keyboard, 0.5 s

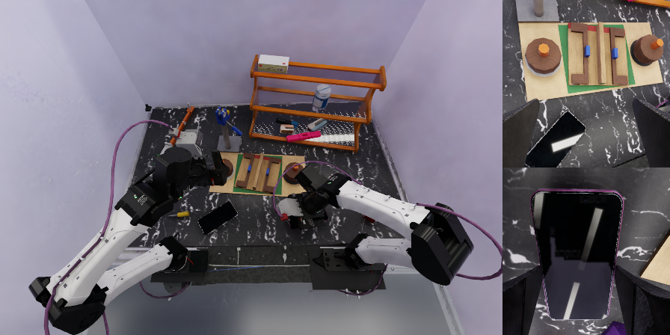R 173 803 265, -32 95 -6, -25 -2 97, 71. L -139 587 348, 34 47 81, 94 -27 -23, 91. Camera 845, -3 86 51, 100 4 0

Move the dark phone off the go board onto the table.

R> d2 f11 s3 k1 l1 x41
